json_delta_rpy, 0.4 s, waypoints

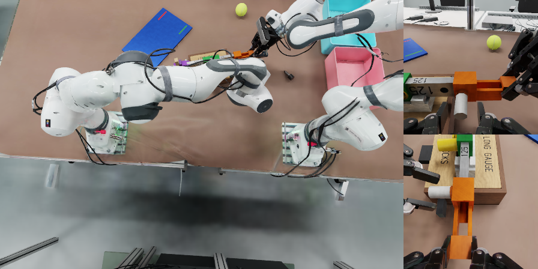R 401 -213 113, -13 49 -86, 97 25 0, 26. L 331 -151 119, 83 22 -51, 25 -97 -1, 41. Camera -246 9 1035, 22 1 -98, 6 -100 0

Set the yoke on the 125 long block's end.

{"right": {"position": {"x": 0.0, "y": 0.0, "z": 0.2}, "rotation": {"roll": -0.1, "pitch": 0.0, "yaw": 0.1}, "grip": 0.00}, "left": {"position": {"x": 9.3, "y": 4.4, "z": -6.6}, "rotation": {"roll": -0.1, "pitch": -0.9, "yaw": -0.1}}}
